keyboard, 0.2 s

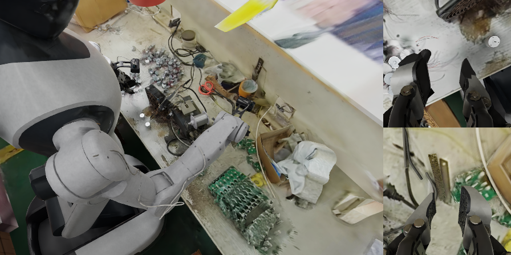R 204 872 519, 33 82 47, 85 -4 -53, 28. L -289 871 741, 47 88 6, 16 -1 -99, 32. Camera 985, 0 86 52, 100 1 0

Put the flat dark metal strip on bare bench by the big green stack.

R> d2 f12 w13 k2 q2 j1 x1 L> a3 r5 w16 e1 j1 x1
